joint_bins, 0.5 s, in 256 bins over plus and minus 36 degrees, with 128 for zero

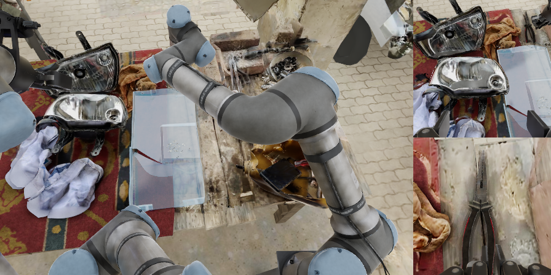R joints -52 -142 -55 -60 82 33, 788 92 78, 26 2 -97, 7 -100 0, 12. L joints -45 -54 -110 -85 70 42, 377 363 429, 49 0 -87, -2 -100 -1, 88. Camera -38 17 923, 50 -2 -87, -1 -100 2

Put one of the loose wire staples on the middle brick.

148 171 65 133 138 170 36 128 128 128 128 128 128 255
